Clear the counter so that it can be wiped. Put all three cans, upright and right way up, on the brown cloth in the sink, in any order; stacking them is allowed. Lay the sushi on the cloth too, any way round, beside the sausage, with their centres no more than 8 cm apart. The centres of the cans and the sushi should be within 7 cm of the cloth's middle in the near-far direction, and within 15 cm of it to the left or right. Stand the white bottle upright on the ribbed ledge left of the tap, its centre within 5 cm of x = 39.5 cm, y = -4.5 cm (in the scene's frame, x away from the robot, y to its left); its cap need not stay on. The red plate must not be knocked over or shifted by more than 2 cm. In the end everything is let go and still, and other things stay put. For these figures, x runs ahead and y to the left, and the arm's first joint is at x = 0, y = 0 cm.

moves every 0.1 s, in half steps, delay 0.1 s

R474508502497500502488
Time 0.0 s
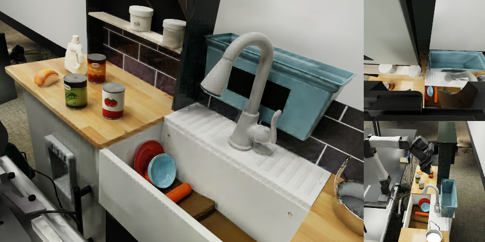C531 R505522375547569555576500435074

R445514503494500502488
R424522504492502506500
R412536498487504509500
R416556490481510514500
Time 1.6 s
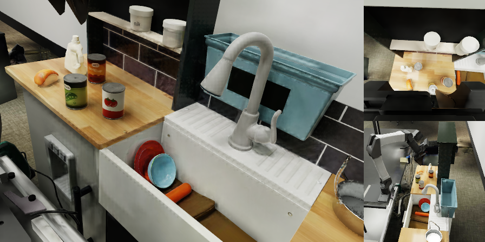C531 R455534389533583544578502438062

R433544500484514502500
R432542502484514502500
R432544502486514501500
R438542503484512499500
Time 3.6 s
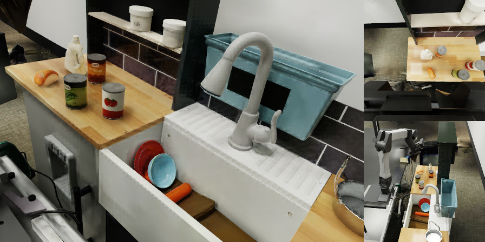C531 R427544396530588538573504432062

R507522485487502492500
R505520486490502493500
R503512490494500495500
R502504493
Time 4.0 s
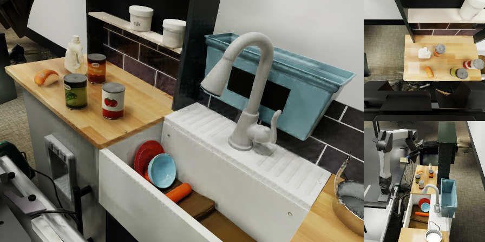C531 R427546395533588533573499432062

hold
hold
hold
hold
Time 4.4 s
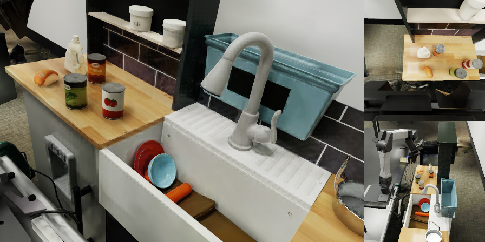C531 R428546394534588533573498432062

R500498497500486500494
R499494496501470502494
R504502495501456502500
R506506495502448503500
R511516502503444508500
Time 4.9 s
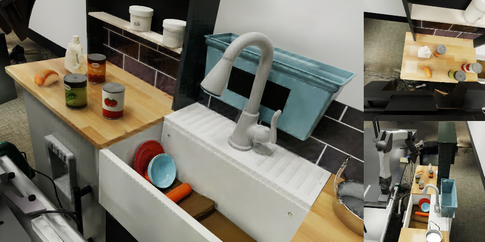C531 R429549392532588534582493443056

R517524513507442510500
R525540521507448510500
R526550526510454510500
R520552530511464512500
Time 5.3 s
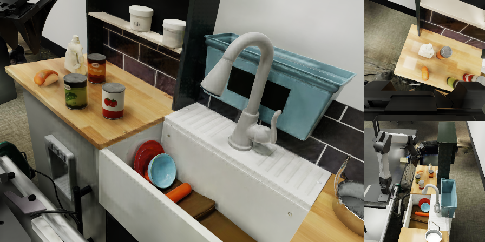C531 R434555391525590537591491459056

R514548532513472511500
R504526532515480511500
R500524534514486509500
R498528531511490509500
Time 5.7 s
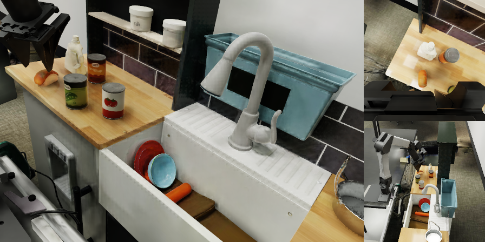C531 R438563394520589540595494468056

R502534526509492509500
R501534519503492508500
R501534514502492506500
R499528516502492506500
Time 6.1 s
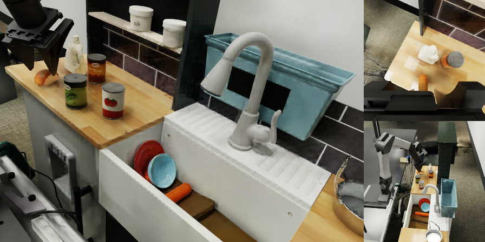C531 R438567396519589543595495468056

R499528513503494508500
R501528512502494506500
R501528512502494506500
R500528510500494507500
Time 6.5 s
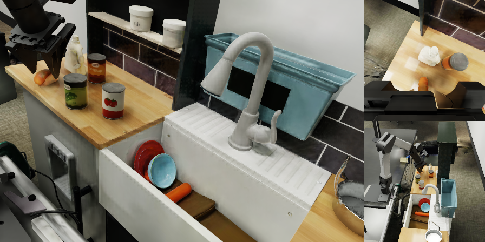C531 R439569398519588543595495469056

R499524508500494507500
R499518506500494507500
R498514501501494504500
R498514501501494504500
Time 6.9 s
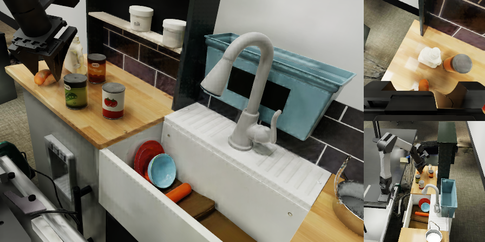C531 R439571399518588543595496468056

R497514500499494506500
R499514498499494506500
R499510498499494506500
R500508500
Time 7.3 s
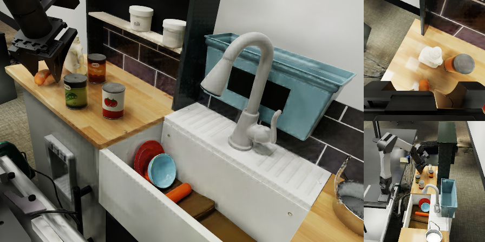C531 R439572399517588544595497470056

R497502502
hold
hold
hold
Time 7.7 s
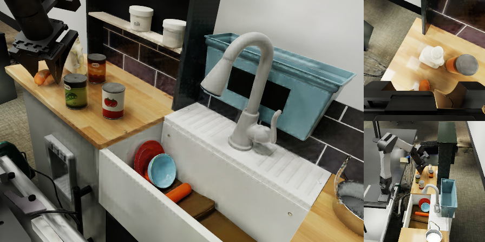C531 R439572399514589544596499471056

hold
hold
R502500499499502498460
R502500499499502498460
R502500499499500498460
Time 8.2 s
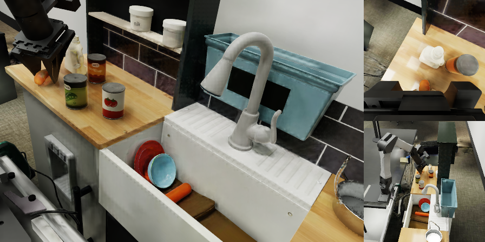C531 R438572399514589544596499471033

R502500499499500498476
R502500499499500498476
R502500499499500498476
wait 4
R503480498
R505462496
R513442491499502498490
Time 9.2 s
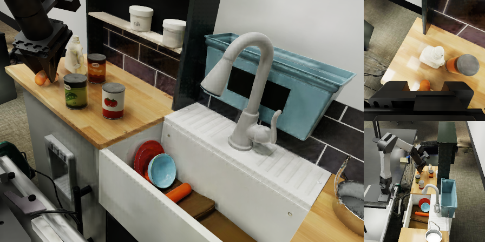C531 R439572398514589543596498472025

R520420490504504499490
R535406484507506500490
R546394479510508500490
R554396473510510500490
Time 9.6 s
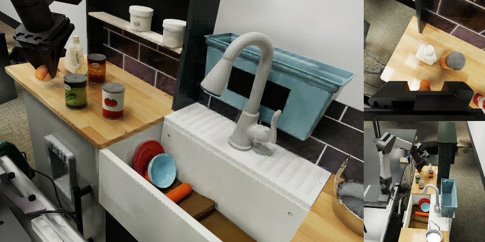C531 R443565395516590540595497469025

R557406466508508501490
R559420455507508502490
R559428452506508501490
R558434447507508502490
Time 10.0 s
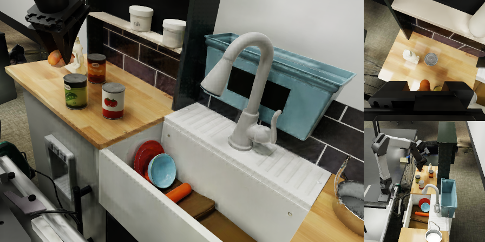C531 R452555390520589540593496462025

R556442444507508502490
R555448440505508504490
R554458435502508503490
R552468432502508503490
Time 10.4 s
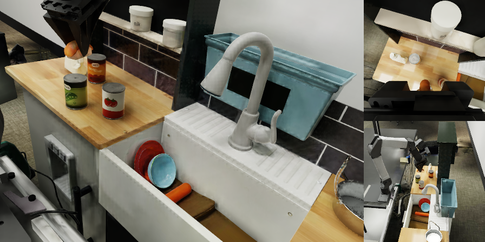C531 R463547383524588540589497455025

R550474429501508504490
R548480427501508504490
R547482426501508504490
R544488425502508503490
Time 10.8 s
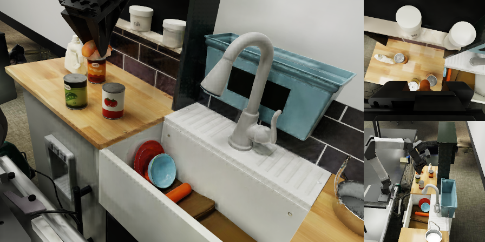C531 R475544373527588538584497447025

R543490424502508503490
R540492426502510503490
R541494428502510503490
R538500430504510502490
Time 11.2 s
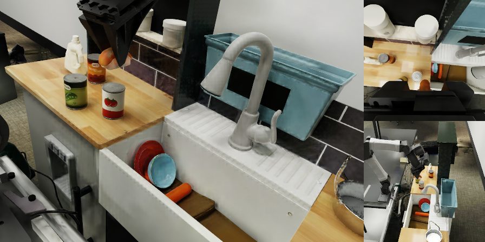C531 R485542362531589534578497438025

R537502428504510502490
R535504430504510502490
R538506433506512501490
R537508436504512499490
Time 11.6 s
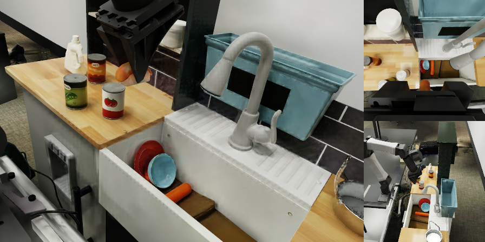C531 R494543350534589530570497429025

R536512437506512498490
R539512442508510497490
R544514445508512494490
R553514451509510491490
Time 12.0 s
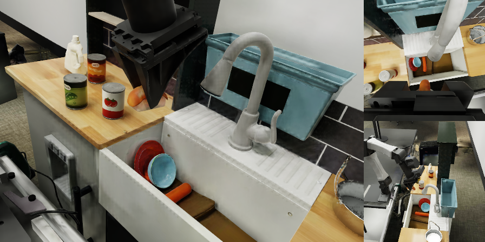C531 R501546337534591524560498420025

R561518455509510491490
R568526460507510492490
R570530464507508492490
R574532473507506490490
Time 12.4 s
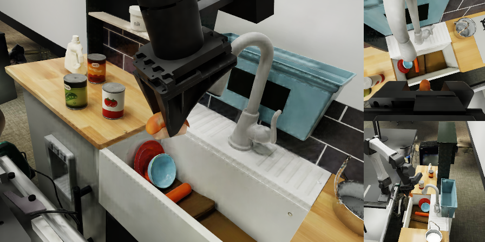C531 R510551326536591520550499414025

R579534477506504488490
R582540490506500488490
R585544497506498488490
R581548510507494485490
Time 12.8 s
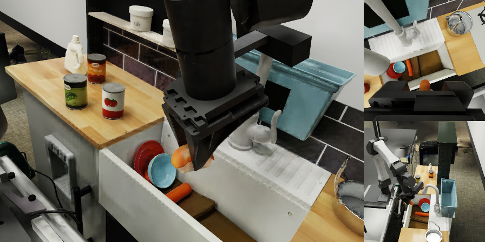C531 R518559322535592519547500412025

R582548517507490482490
R574552523507488480490
R565560524507486482490
R548568529507484485490
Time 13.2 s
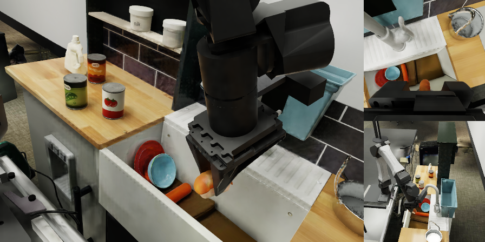C531 R527569323534592520550500413025

R539572533507482485490
R527570537507480485490
R520568545508476484490
R509564550508474484490
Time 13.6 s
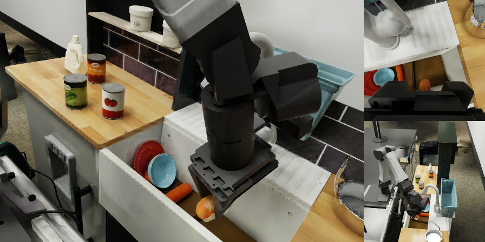C531 R529583325532592522555501417025

R501560552508474484490
R492552553508474484490
R491544551508476484490
R502524540508482484490
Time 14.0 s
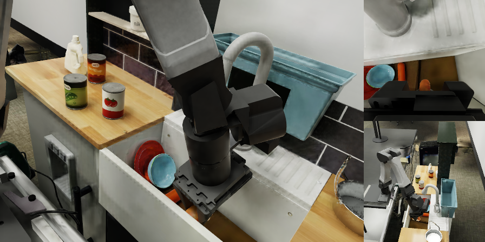C531 R525595331530592526564501424025

R506518535509486486490
R506516532509488486490
R502516530508490487490
R497518527506490491490
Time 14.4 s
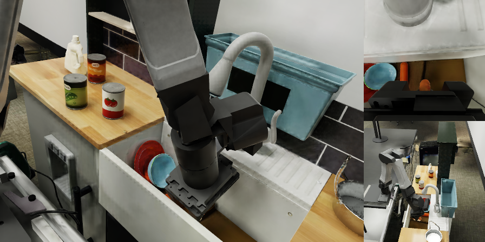C531 R523600334530591529569500427025

R502514523506492491490
R505512521506492491490
R506508518506494491490
R506510518507494492490
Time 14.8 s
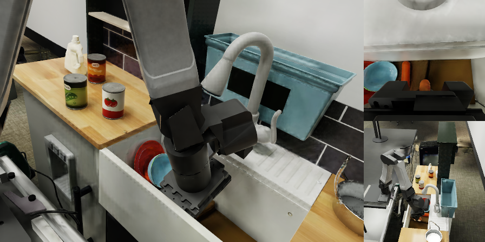C531 R521604335530591530571500429025

R507510517507494492490
R506512515507494492490
R505508516507494492490
R505502516507496492490
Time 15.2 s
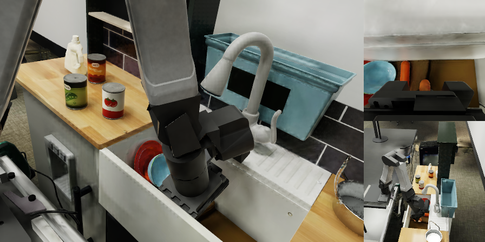C531 R521606336530591530571500430025

R507496517507496492490
R505496516505496494490
R503496515506496495490
R503496515506496495490
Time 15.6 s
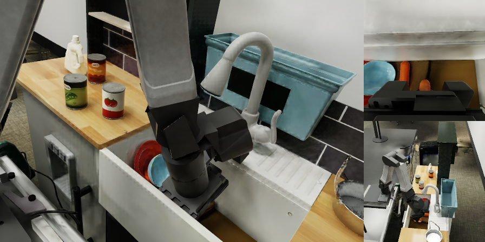C531 R521606336531590531571499430025

R504496512505496496490
R501496509
R502498506
hold
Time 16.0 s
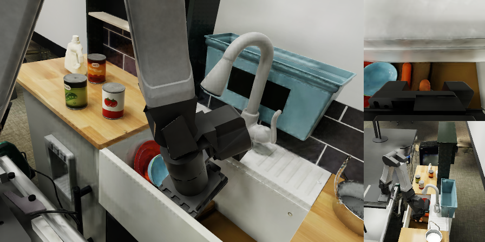C531 R522606338532589533572500431025

hold
hold
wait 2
R502498499500500500525
R502498499500500500525
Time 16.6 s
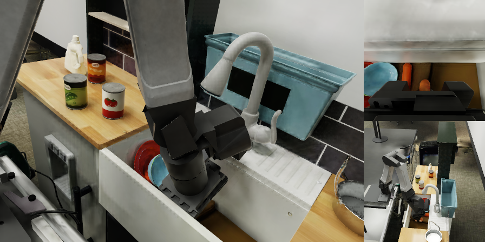C531 R522606338532589533573500431025

R502498499500500500524
hold
hold
hold
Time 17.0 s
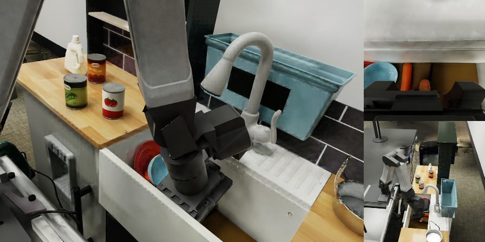C531 R522606338532589533573500431050

hold
R500488500
R502476499
R500464497
R503454498500502500500
R508450497499504498500
R509454496
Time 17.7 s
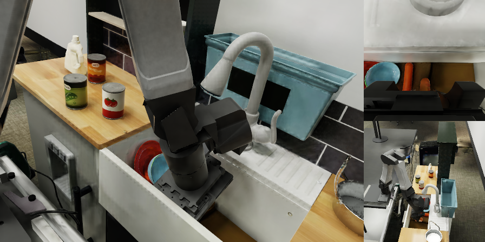C531 R521602338532589534573500432050

R514454492497508502500
R521454487495510504500
R531454478495514504500
R536458464494518502500
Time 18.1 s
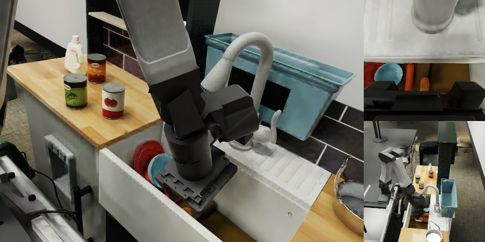C531 R522597338531589533573501431050

R542458449496516501500
R543454444497514500500
R546442441501506494500
R546430444505498489500
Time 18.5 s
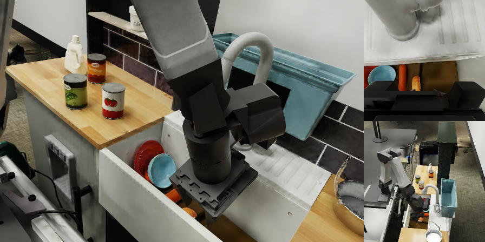C531 R529593330532590530567501425050

R535416452511488485500
R524408458515480484500
R498404474519472481500
R479404485520466483500
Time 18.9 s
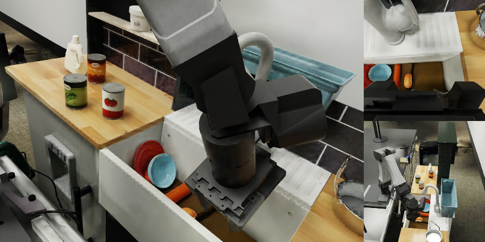C531 R533583322537586535569500428050

R455412506521462485500
R437422516521460487500
R424436528520460490500
R412450535519460496500
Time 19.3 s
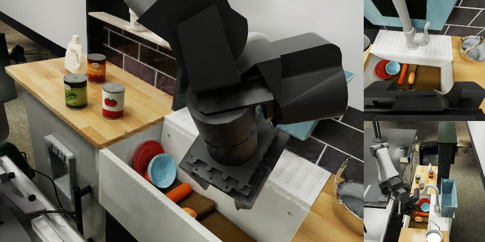C531 R529567322539576551582497442050

R403464544516460501500
R404470548515462504500
R407474556512462503500
R408478560511462505500
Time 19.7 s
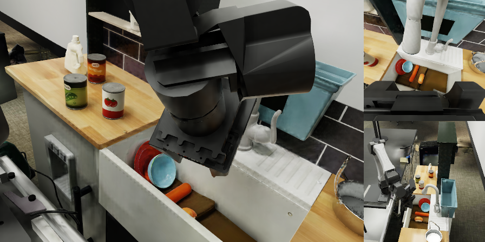C531 R519561327532572562590497456050

R411482568509460506500
R414486568508460507500
R417488566505460506500
R418490565505460506500
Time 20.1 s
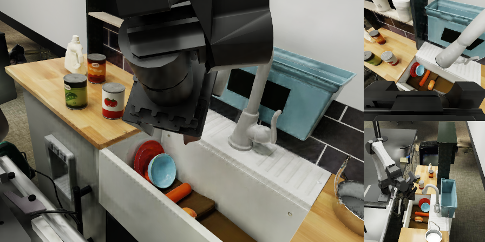C531 R508558338518569570597498477050

R422490562503460508500
R424490563503460508500
R445494540502474506500
R453490534502476503500
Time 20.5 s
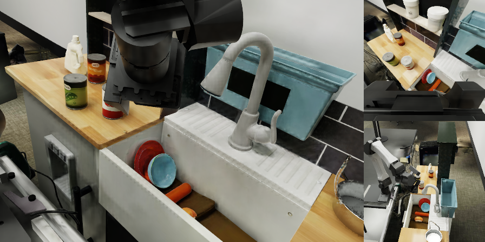C531 R497556349500567574600500499050

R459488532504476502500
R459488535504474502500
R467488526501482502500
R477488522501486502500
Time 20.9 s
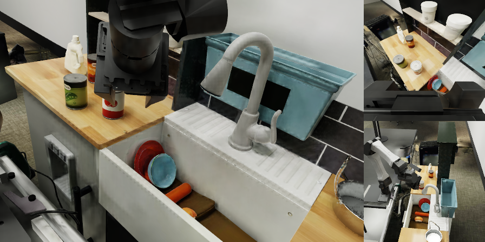C531 R490556355489566574599501514050

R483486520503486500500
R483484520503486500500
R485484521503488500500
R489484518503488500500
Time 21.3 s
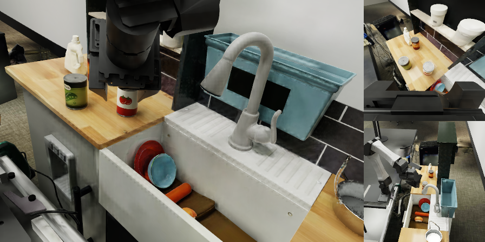C531 R487555358484565574598501521050

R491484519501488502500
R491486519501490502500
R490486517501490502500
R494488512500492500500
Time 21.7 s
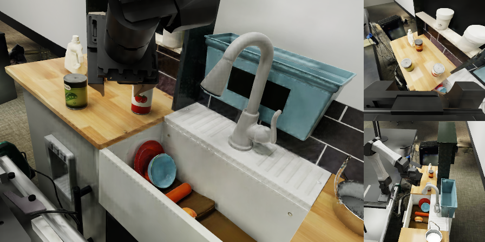C531 R485555360479565573596501526050

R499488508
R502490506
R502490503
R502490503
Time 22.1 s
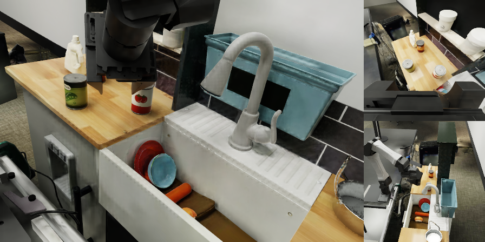C531 R484554361478565573596501528050

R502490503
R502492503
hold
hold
